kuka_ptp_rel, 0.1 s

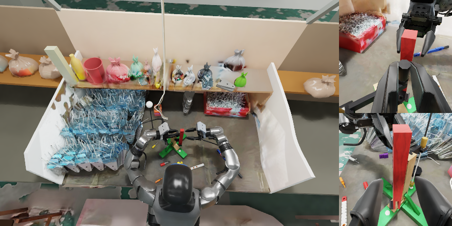R joints -94 -61 74 29 78 3 74, 332 -39 218, -4 97 -25, 100 4 2, 37. L joints -64 51 -13 -6 -55 52 -41, 328 20 238, 32 -91 -24, -94 -33 -1, 14. Camera -134 31 1120, 56 4 -83, 7 -100 1

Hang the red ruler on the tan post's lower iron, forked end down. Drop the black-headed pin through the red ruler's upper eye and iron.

R: GRIP(37.2)
L: PTP_REL {A1 -0.18, A2 0.02, A3 0.00, A4 0.11, A5 -0.06, A6 0.14, A7 -0.04}
L: GRIP(0.0)
